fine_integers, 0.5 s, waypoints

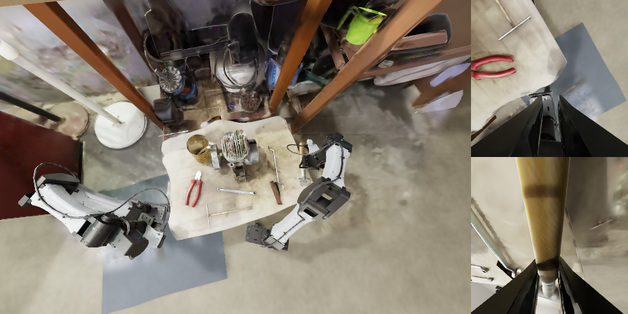R 376 -435 48, -14 19 -97, 14 -97 -21, 27. L -38 175 138, -5 -27 -96, -98 17 0, 25. Camera 136 -127 877, 25 5 -97, 20 -98 0
37626,-43464,4754,-29250,-2314,1830,2723,-3847,17510,13753,18773,-22379,2577,2543

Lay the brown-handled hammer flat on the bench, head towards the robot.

35249,-43709,3124,-29135,-5617,2103,0,-3826,17497,13742,18774,-22385,2572,2520
